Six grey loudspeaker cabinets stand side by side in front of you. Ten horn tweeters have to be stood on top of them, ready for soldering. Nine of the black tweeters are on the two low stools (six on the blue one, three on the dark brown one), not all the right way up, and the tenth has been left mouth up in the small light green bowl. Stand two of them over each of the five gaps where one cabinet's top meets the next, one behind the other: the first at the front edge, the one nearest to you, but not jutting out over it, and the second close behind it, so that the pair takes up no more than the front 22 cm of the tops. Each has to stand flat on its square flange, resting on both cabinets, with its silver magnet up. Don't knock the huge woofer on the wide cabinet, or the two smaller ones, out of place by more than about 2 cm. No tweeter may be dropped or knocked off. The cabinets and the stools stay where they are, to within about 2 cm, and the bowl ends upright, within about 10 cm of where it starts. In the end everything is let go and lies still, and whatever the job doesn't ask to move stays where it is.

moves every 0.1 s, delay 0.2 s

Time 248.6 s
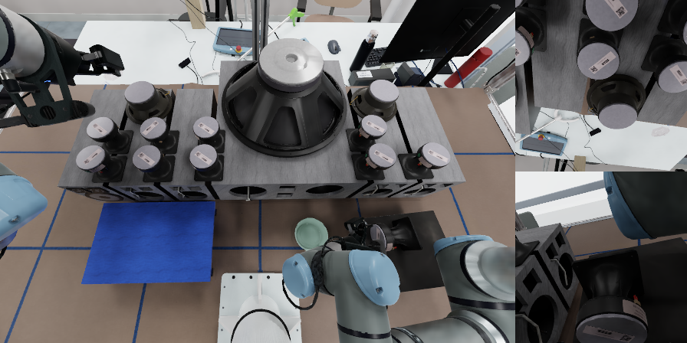C566 R589651267581553525512526404088 L420577344484580558404501473087

R514508505
R512507504
R512507503
R512507503
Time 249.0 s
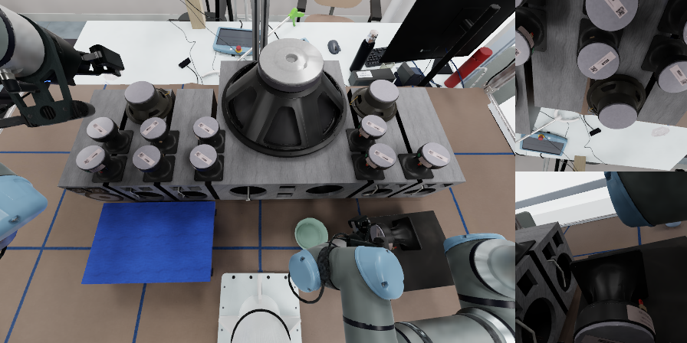C566 R594653268582553524512526404088 L420577344484580558404501473087

R512507503
R511506504
R510506504
R510505503
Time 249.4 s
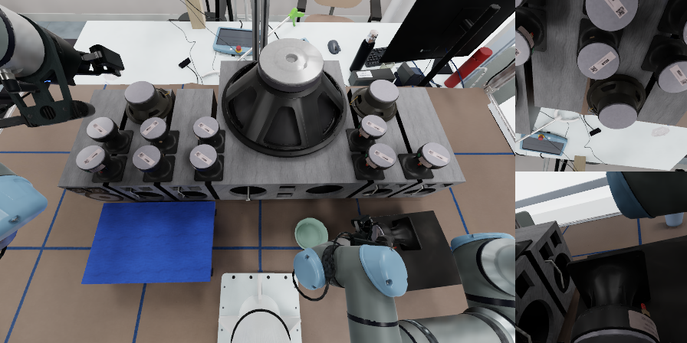C566 R596655269582553524512526404088 L420577344484580558404501473087

R509505503
R509505503
R508505503
R508504503
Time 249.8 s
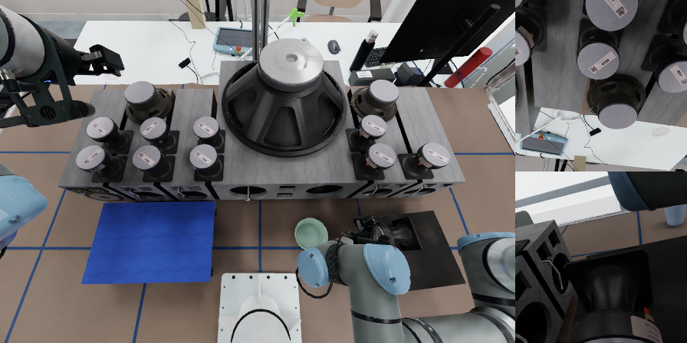C566 R598657270582553524512526404088 L420577344484580558404501473087

R507504503
R507503503
R505502502
R504501501
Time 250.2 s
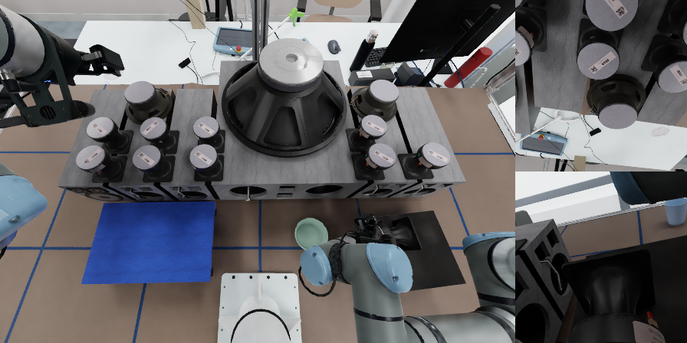C566 R600658270582553524512526404088 L420577344484580558404501473087

R502501501500500500460
R501500501500500500460
R500500501500500500460
hold
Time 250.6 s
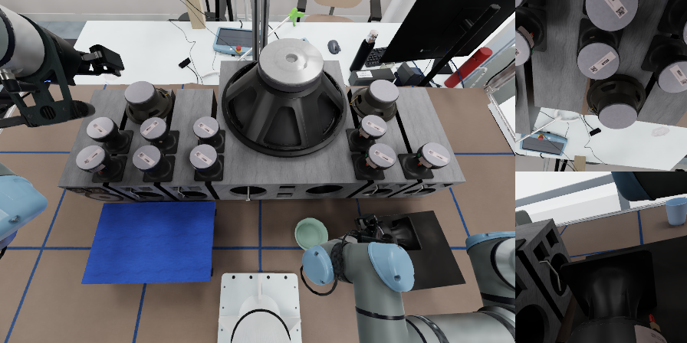C566 R601658270582553524512526404088 L420577344484580558404501473087

R500500500500500500460
R500500500500500500460
R500500500500500500460
hold
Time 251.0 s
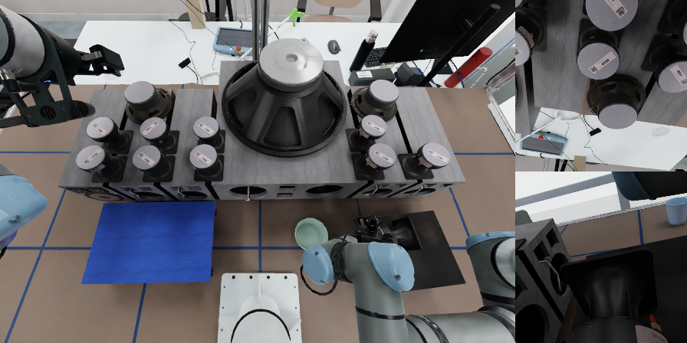C566 R601658271582553524512526404082 L420577344484580558404501473087

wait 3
R500485505
R500470511
R500455520
R500446526
R500441533501495506490
R500439538502490513490
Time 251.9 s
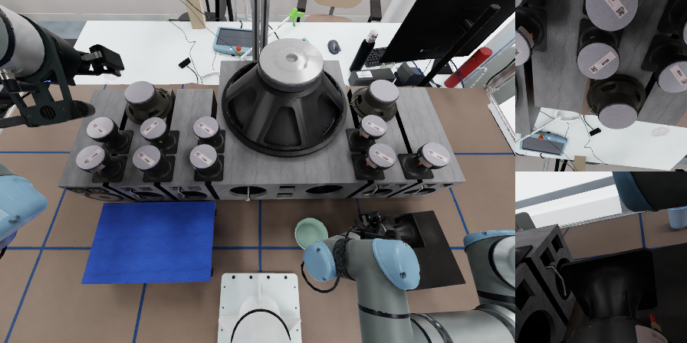C566 R601651274582553524511526404082 L420577344484580558404501473087

R499438543503486519490
R499438546504482523490
R499438549505481525490
R498438551506480526490
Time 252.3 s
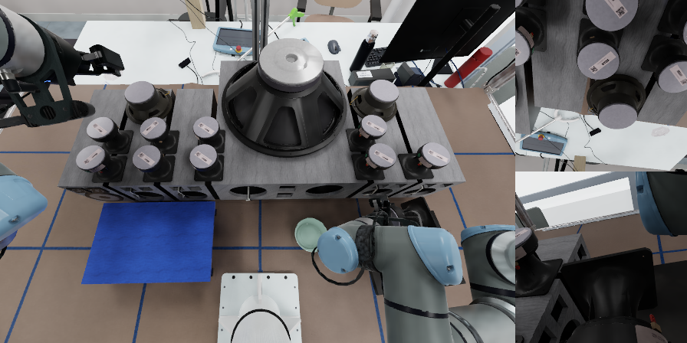C566 R601637283573561531516529406082 L420577344484580558404501473087

R498437554506480526490
R498436555506480526490
R498450543505484520490
R499465529504489514490
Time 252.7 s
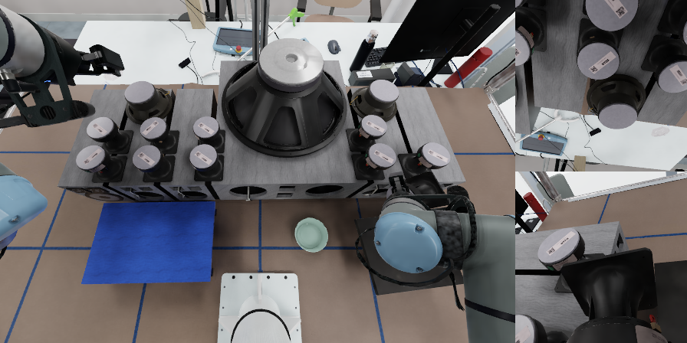C566 R601625294555572543523536410082 L420577344484580558404501473087

R499478516503493508490
R500488508501497504490
R500494504
R500497502
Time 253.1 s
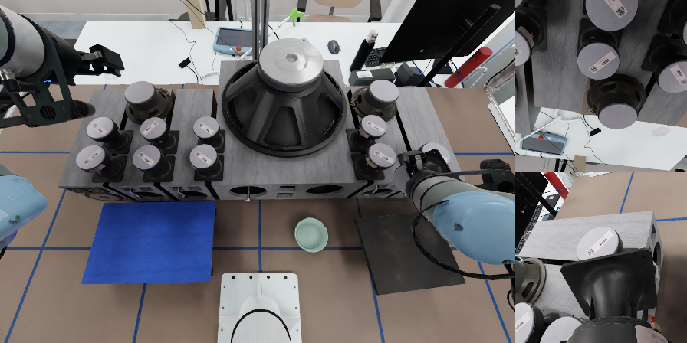C566 R601615302540577551528543414082 L420577344484580558404501473087

hold
hold
hold
hold
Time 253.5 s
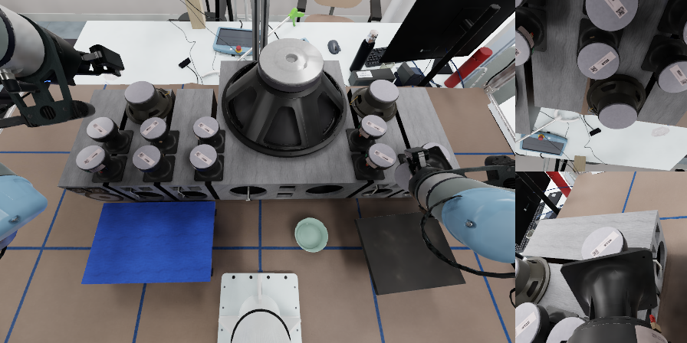C566 R601614303539577551528543414082 L420577344484580558404501473087

hold
R500500501501502501490
R502499506503507505490
R504496514506515510490
R508492525510525517490
R512488535513535524490
R515483545516543530490
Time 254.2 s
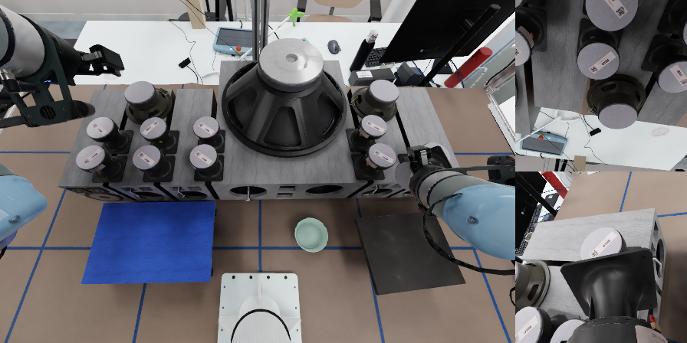C566 R601613304538577550521546414082 L420577344484580558404501473087

R518478553519549536490
R521471559521553540490
R524465563523554542490
R527460565523554542490
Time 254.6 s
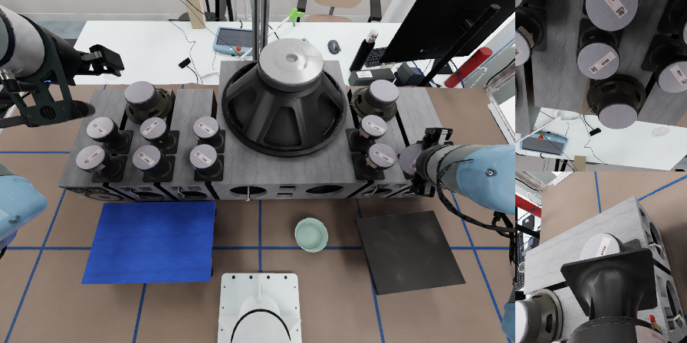C566 R605609315536580548474558423082 L420577344484580558404501473087

R529456564523551542490
R529454560521547539490
R528455553519540535490
R525460543516533529490
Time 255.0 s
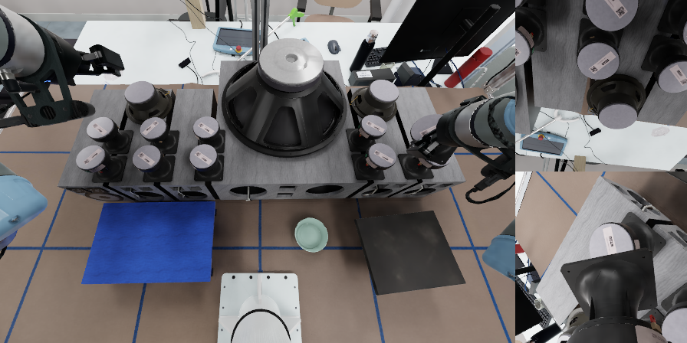C566 R612599331529582549426552457082 L420577344484580558404501473087

R519469532512524522490
R513480520508515514490
R508488512504509508490
R504494506502504504490
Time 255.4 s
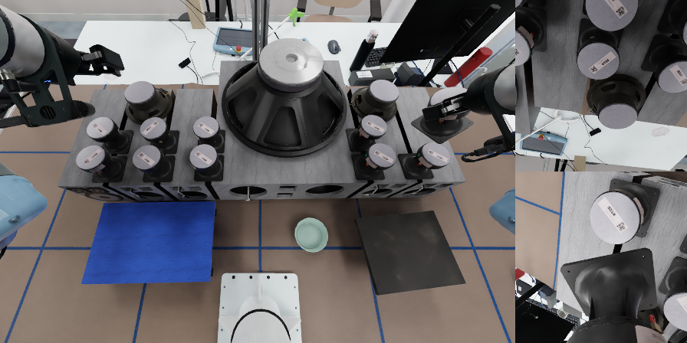C566 R617591339524582552409538482082 L420577344484580558404501473087

R502497504501502502490
R501499502
hold
hold
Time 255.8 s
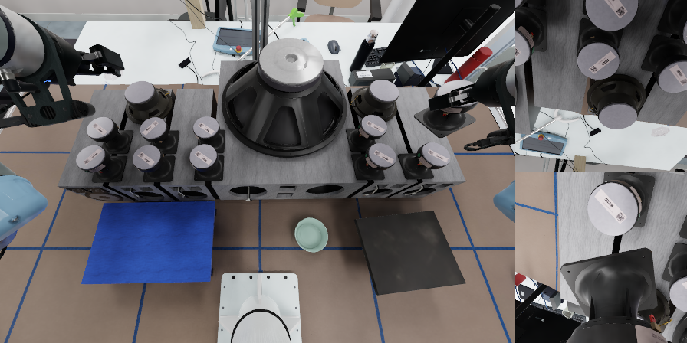C566 R618589341523582553407534488082 L420577344484580558404501473087

hold
hold
R501503502500501501490
R502511507501503503490
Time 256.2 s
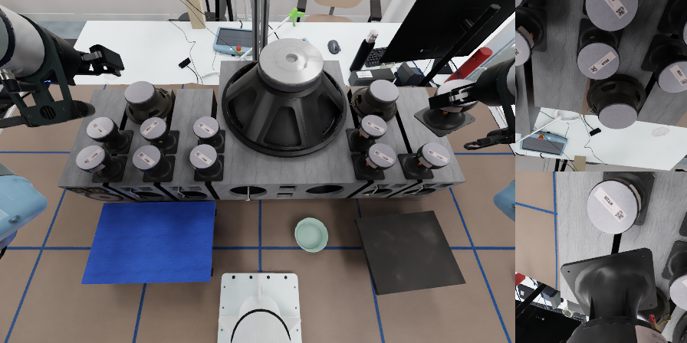C566 R618589342522581554406533489082 L420577344484580558404501473087

R504523514502506506490
R507538521504510509490
R511553525506513512490
R517566527507516515490
R524575525507518517490
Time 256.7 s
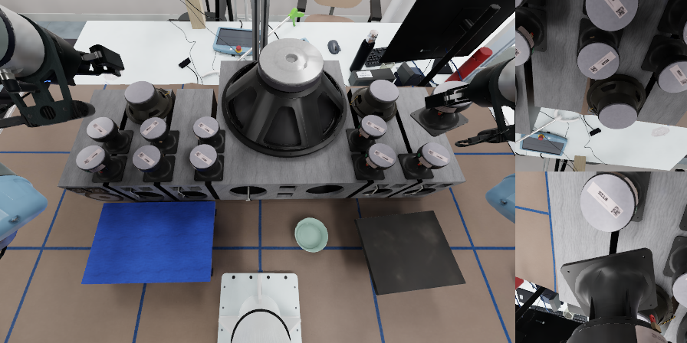C566 R619594345521581554405529494082 L420577344484580558404501473087

R530580521507519518490
R534579515507519518490
R536574509506518517490
R533563504505515515490
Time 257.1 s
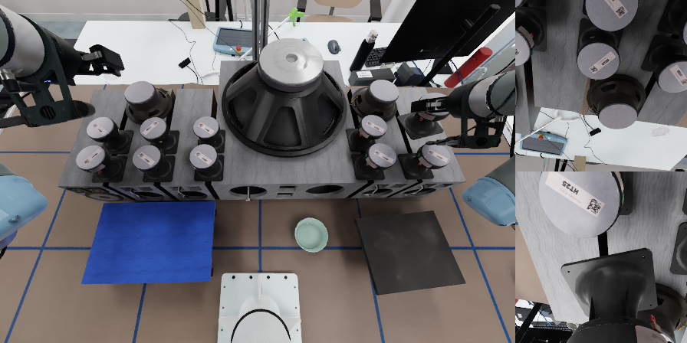C566 R625611351518581556402516509082 L420577344484580558404501473087

R527548501504511511490
R518531499503507507490
R510518499502504504490
R505510499
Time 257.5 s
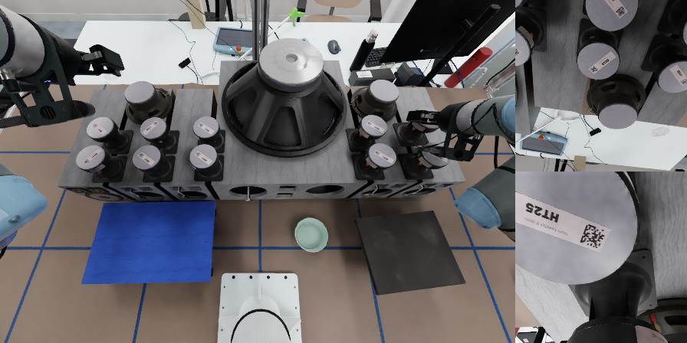C566 R633627353515580558403502523082 L420577344484580558404501473087

R502505499
R500502499
R499501500
hold
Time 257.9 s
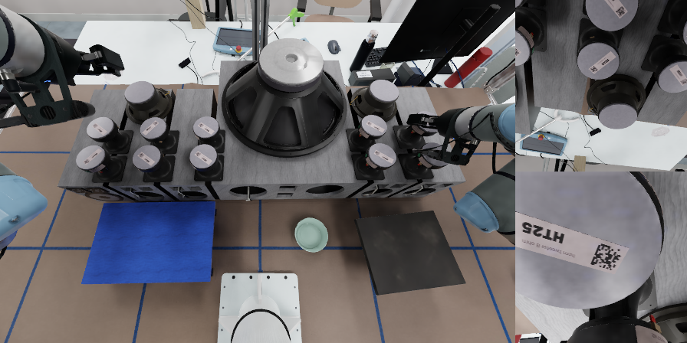C566 R635629352515580558403500525082 L420577344484580558404501473087

hold
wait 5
R501501498497501500490
R501502497494502500490
R501504497494502500490
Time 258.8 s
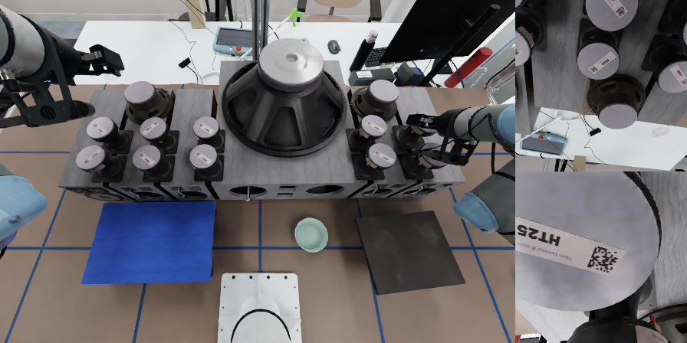C566 R634630353515580558403500525082 L420577344484580558404501473087

R501505498496502500490
R501506499
R500506500
R500505500
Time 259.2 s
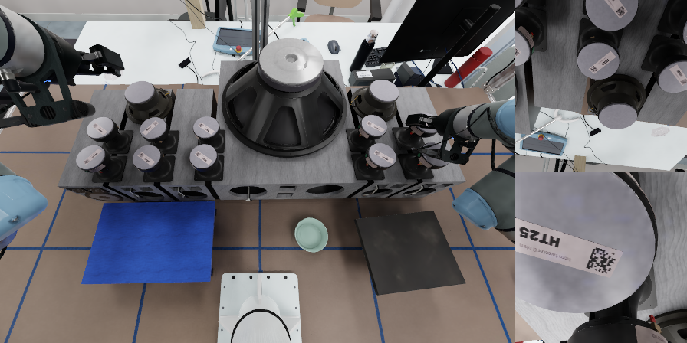C566 R634630352516582555404501526082 L420577344484580558404501473087

R500505500
R500503500500500501514
R500502500500500501506
R500501500500500501506
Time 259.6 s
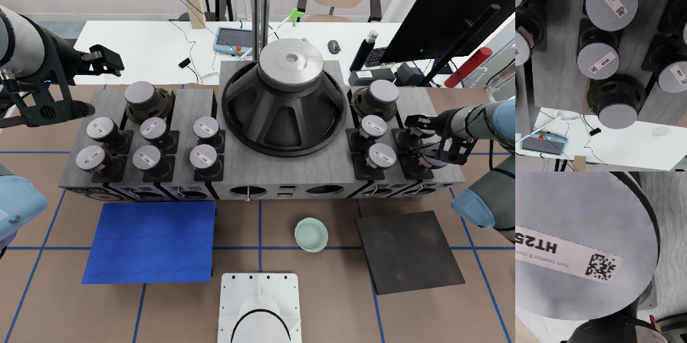C566 R634632352516582554404501527082 L420577344484580558404501473087

R500501499500500500506
R500500500500500500506
hold
hold
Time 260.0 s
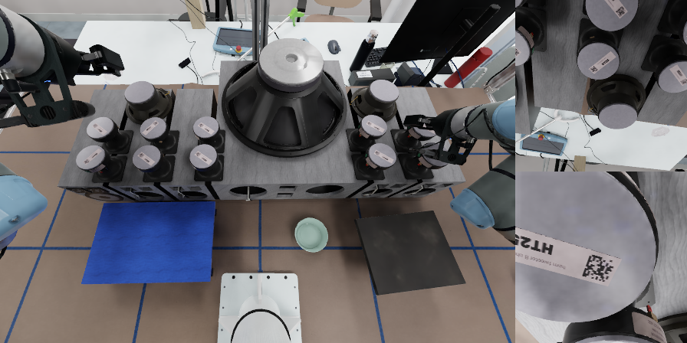C566 R634632352516582554404501527088 L420577344484580558404501473087

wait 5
R496482487
R493463475
R492443475
R494430480
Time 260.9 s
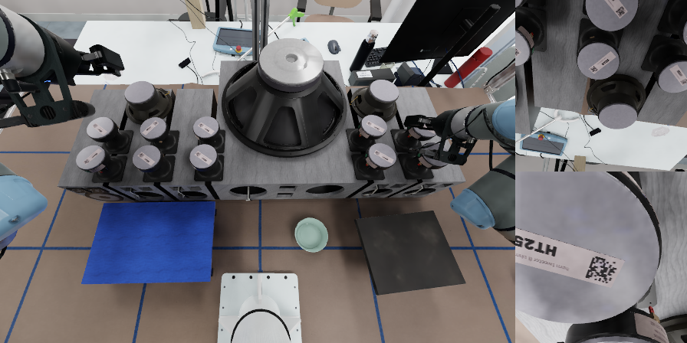C566 R634630351516582554404501527088 L420577344484580558404501473087

R497420488
R498413493
R499432496
R499452498
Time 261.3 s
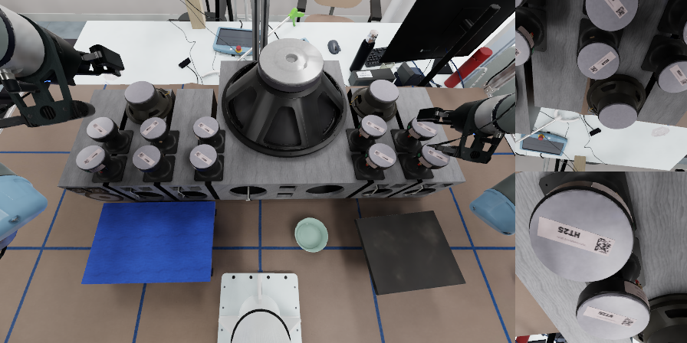C566 R633613346516582554404501527088 L420577344484580558404501473087

R499472498
R499486499
R499493499
R499496500
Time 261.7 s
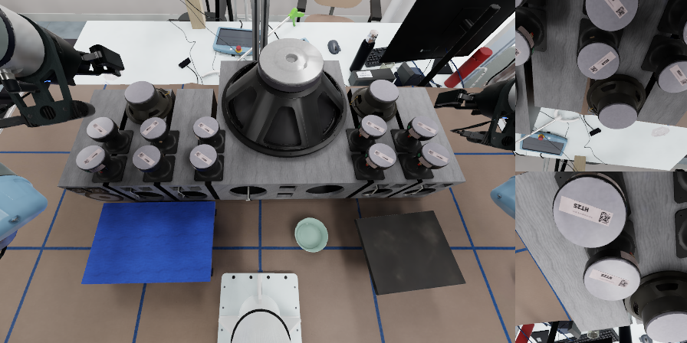C566 R633603346516582554404501527088 L420577344484580558404501473087

R499498500
hold
hold
hold
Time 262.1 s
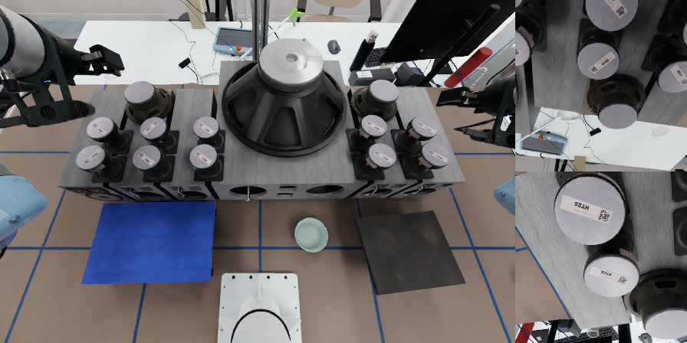C566 R633601346516582554404501527088 L420577344484580558404501473087

hold
hold
hold
hold
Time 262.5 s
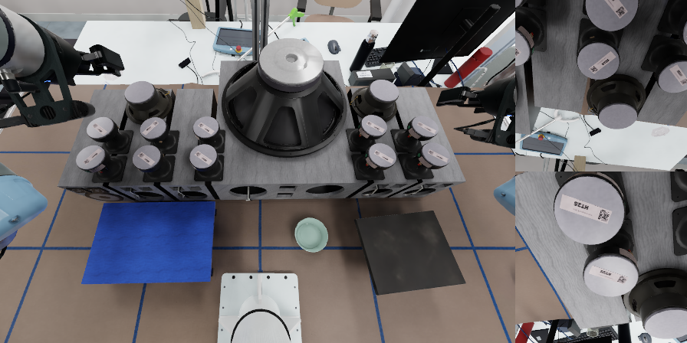C566 R633601346516582554404501527088 L420577344484580558404501473087

hold
hold
hold
hold
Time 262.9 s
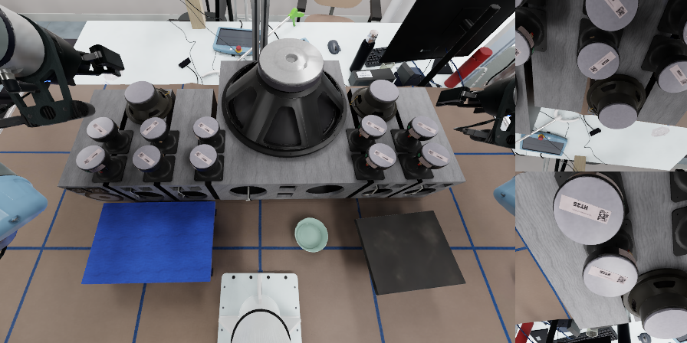C566 R632601346516582554404501527088 L420577344484580558404501473087

hold
hold
hold
hold
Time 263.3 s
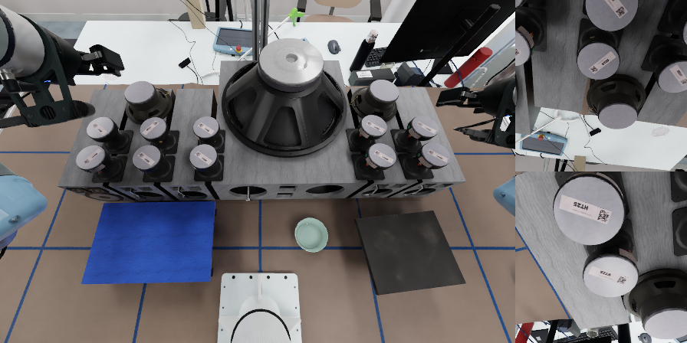C566 R633601346516582554404501527088 L420577344484580558404501473087

done
